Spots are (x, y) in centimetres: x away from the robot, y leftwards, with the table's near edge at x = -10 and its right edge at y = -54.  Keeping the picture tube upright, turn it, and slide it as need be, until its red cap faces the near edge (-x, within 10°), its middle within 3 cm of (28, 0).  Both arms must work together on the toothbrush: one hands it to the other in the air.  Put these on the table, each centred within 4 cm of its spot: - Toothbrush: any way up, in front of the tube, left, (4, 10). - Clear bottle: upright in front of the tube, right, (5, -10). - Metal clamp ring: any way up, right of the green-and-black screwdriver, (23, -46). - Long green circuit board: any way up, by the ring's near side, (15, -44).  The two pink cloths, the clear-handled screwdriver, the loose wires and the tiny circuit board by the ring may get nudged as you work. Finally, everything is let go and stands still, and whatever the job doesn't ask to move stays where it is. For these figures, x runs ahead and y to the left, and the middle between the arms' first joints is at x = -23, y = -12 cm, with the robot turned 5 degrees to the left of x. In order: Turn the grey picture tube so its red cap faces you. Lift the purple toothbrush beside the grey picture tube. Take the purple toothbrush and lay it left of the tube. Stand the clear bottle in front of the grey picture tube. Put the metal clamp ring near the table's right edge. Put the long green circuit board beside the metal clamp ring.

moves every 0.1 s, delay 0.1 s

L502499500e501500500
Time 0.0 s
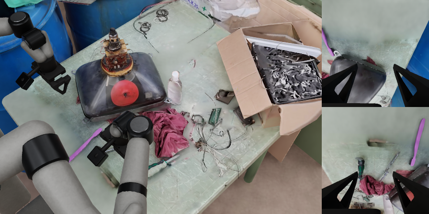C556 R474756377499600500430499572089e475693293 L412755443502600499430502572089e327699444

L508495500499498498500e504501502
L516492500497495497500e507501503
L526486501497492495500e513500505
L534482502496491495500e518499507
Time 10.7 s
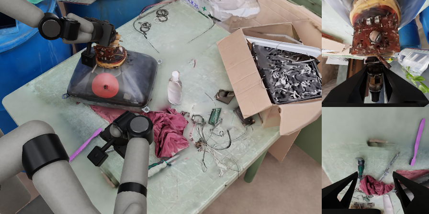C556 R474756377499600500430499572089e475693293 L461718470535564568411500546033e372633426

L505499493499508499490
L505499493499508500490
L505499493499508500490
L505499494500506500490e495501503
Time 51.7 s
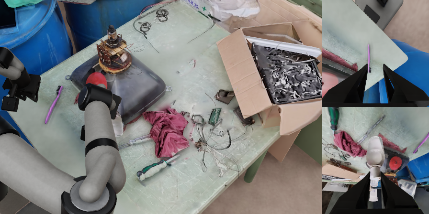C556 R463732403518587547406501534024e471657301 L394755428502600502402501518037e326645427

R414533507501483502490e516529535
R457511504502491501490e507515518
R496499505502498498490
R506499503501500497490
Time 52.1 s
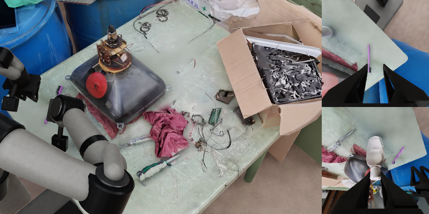C556 R436743404506587548401497517024e476665311 L394755428502600502402501518037e326645427

R504499502
R503499502
R503499502
R503499501
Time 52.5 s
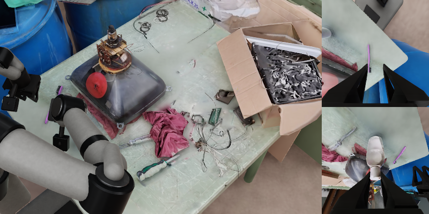C556 R437743404508587549402499518024e476665311 L394755428502600502402501518037e326645427

R502500501
hold
hold
R501504500
R501508500
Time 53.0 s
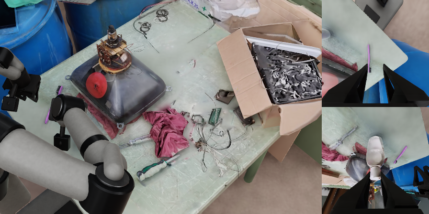C556 R438743405509587549402500518024e476665311 L394755428502600502402501518037e326645427

R499511499
R496512498e499495506
R495508499500500502540e498493506
R500500500500500500540
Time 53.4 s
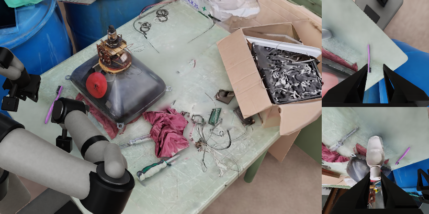C556 R440745405510586550402501519026e476665312 L394755428502600502402501518037e326645427

R500500500500500500539
R501495504501500500518
R498499501
R496502498
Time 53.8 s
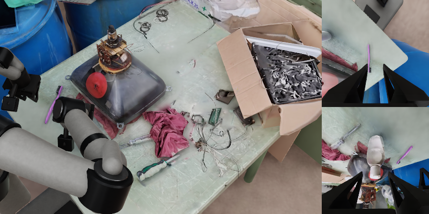C556 R441745406512586550402503519065e476664312 L394755428502600502402501518037e326645427

R497502498e502507498
R496496496
R495491492e494484495
R496487489e490475493
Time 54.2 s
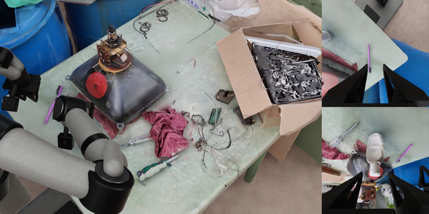C556 R441744407511585551402501519065e476665312 L394755428502600502402501518037e326645427

R500483493
R501482496
R496485493
R498491496e492485496
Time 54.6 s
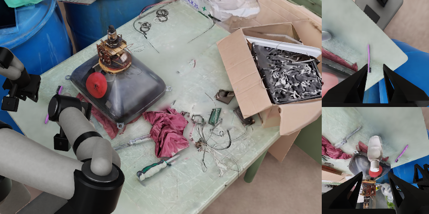C556 R440738403511586550402502519065e472656309 L394755428502600502402501518037e326645427

R498497498e494489500
hold
hold
hold
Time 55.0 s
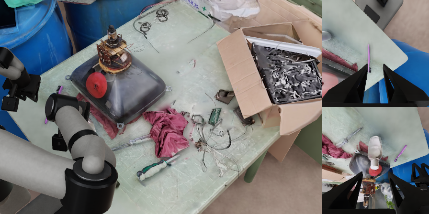C556 R439737401511586550402502518065e470653308 L394755428502600502402501518037e326645427

hold
R500499501500502502500e500501499
R501499503501508507500e501503497
R504499505502516514500e501506493
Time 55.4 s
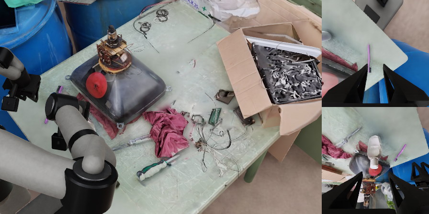C556 R439736402511586550402501519065e470653308 L394755428502600502402501518037e326645427

R508499506502523520500e501509490
R516499507501529523500e501510488
R522502506501534525500e501511487
R530506502500537525500e500511485
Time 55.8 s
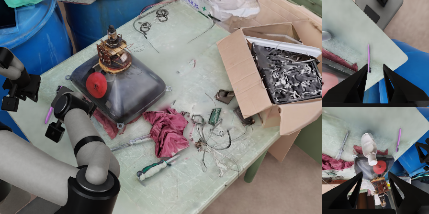C556 R442735406503586551418472551065e471656304 L394755428502600502402501518037e326645427

R535510497498538525500e499510485
R539512492497537523500e499509486
R537516487496535519500e498507487
R532517484495530516500e498506489
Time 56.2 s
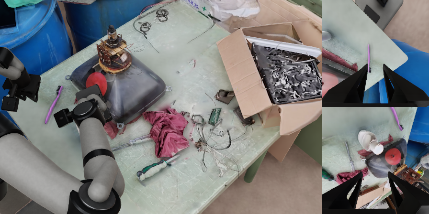C556 R456738405501587550467453582065e471660300 L394755428502600502402501518037e326645427

R524515485496523512500e498504492
R516510489497514507500e499502495
R505505494498505503500e499501498
R501501498
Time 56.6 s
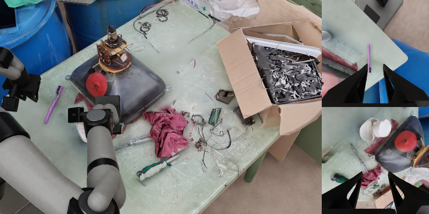C556 R464742401501589545497455589065e470661297 L394755428502600502402501518037e326645427

hold
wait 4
R500501500500501501500e500501500
R502503502501502502500e501502502
R505504504501504503500e503502504
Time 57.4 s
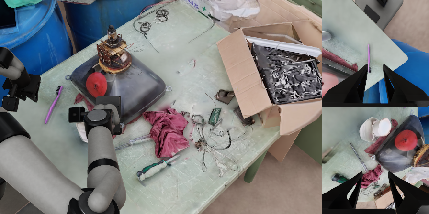C556 R465742401501589545498455589065e470662297 L394755428502600502402501518037e326645427

R511507506501507505500e504504506
R512507509502509507500e505505508
R516508511502511508500e506506510
R520508514503513508500e507506512
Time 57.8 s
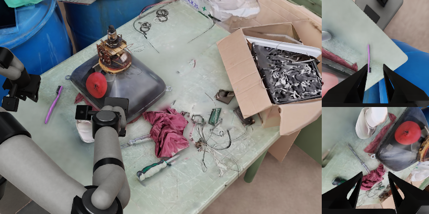C556 R469746402498589546512455588065e472663299 L394755428502600502402501518037e326645427

R523509516504515509500e508507515
R525510517504517509500e508508516
R530509518504519509500e508508518
R532509519504520510500e508508520
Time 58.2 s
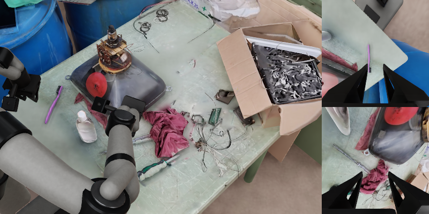C556 R479751407497587550539455580065e475666304 L394755428502600502402501518037e326645427

R536508520504522509500e508508521
R538508520504523509500e507509522
R537508520504524509500e506509524
R539509518504526509500e506508525
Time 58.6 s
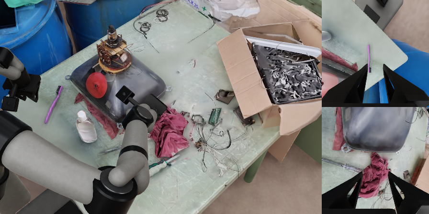C556 R494755413502584554568459561065e478670312 L394755428502600502402501518037e326645427

R539508516504526508500e505508525
R539507515503526508500e504507526
R537507513503527508500e503507526
R534506511502527507500e502507527
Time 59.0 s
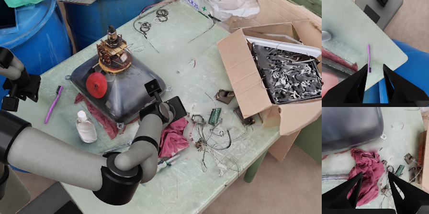C556 R508759417511583555589467532065e479673320 L394755428502600502402501518037e326645427

R530506509501526507500e500506526
R527506508501526508500e499505527
R524505507501525508500e498505526
R519504505501523507500e498504524
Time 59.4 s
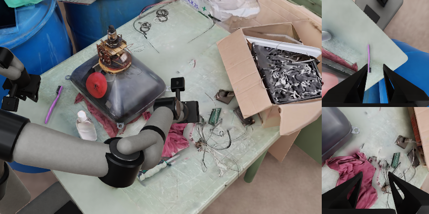C556 R523764419523584549597480490065e480676331 L394755428502600502402501518037e326645427

R515503505500522507500e497503523
R511503504499521507500e496503523
R508503504499519507500e496503521
R505502504500516507500e496502519
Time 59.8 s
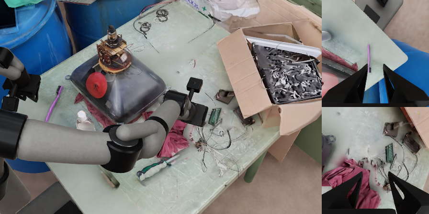C556 R529766419528587541591490459065e479677340 L394755428502600502402501518037e326645427

R503501503500515506500e496501517
R502500502499513505500e496500515
R499499504499510505500e496500513
R498500503499507504500e497500511
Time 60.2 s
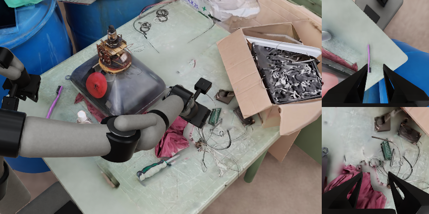C556 R531767419528589536582498442065e478678345 L394755428502600502402501518037e326645427

R499499503500506502500e497500507
R500498502500503501500e498499505
R500498502e499499503
R501498501
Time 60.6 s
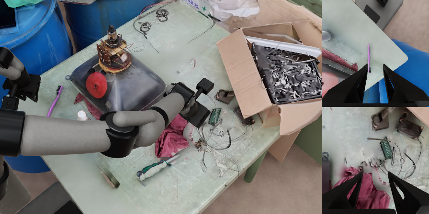C556 R531767420527591533576501435065e477678348 L394755428502600502402501518037e326645427

hold
hold
hold
hold
hold
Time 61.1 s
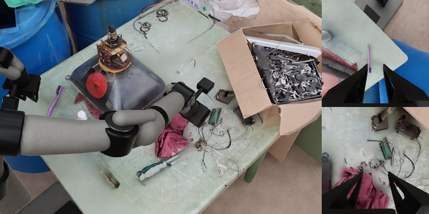C556 R531767420527590533576501435065e477678349 L394755428502600502402501518037e326645427

hold
R500501501500496500488
R500502501500492500488
R503503501499486499493
R504503501499483499500
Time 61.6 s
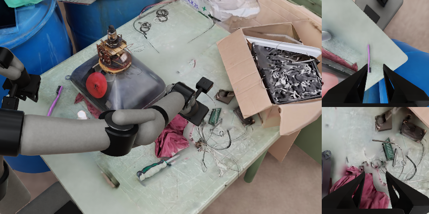C556 R531767421523590536581502442052e476678349 L394755428502600502402501518037e326645427

R505503501499482499500
R504503503500481499500
R504503503500481499500
R504503503500481499500
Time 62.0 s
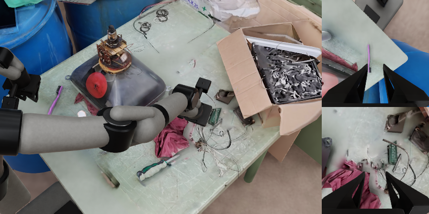C556 R532769420513591539593502464052e475677351 L394755428502600502402501518037e326645427

R504503503500480499500
R503504504500480499500
R502505504500481499500
R501506504500481499500
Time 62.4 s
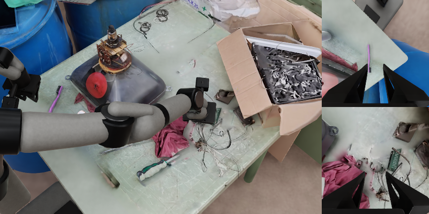C556 R534770421503591542600501490052e474678354 L394755428502600502402501518037e326645427

R500507503500483500500
R500507502500485500500
R498510504500490500500
R496513505500493500500
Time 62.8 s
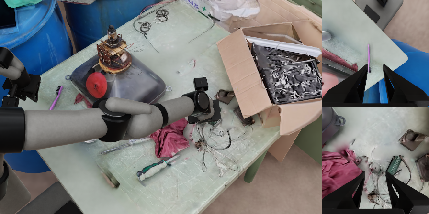C556 R535771422495591542599500512052e472681360 L394755428502600502402501518037e326645427

R494517506500496501500
R494518506
R496518502
R496517501
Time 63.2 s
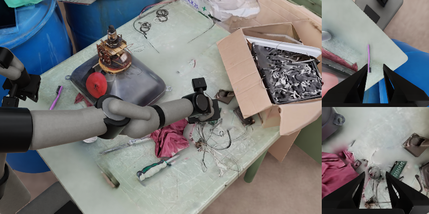C556 R534775426492590543599500517052e471685363 L394755428502600502402501518037e326645427

R501511497499500499460
R502506495499500499460
R502503497499500499460
R502502498500500499465
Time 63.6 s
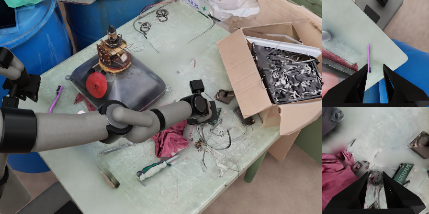C556 R533778426492590542599501517036e472687362 L394755428502600502402501518037e326645427

R501503498500500500465
R502502498500500500465
R501498497
R500492496
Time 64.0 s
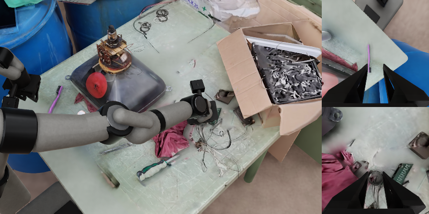C556 R533778426492590542598501518036e472687362 L394755428502600502402501518037e326645427

R500487498
R502483501
R501481505
R500479508
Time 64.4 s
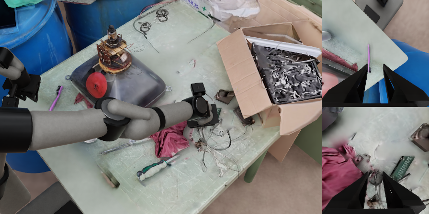C556 R533777422491591539599502516036e471685362 L394755428502600502402501518037e326645427

R501480505
R501481502
R504482499
R503483499
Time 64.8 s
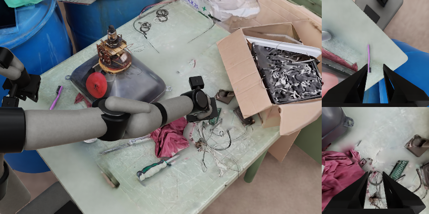C556 R532771423491591541598502518036e472681359 L394755428502600502402501518037e326645427

R501488501
R500493503
R501497502
R500498503
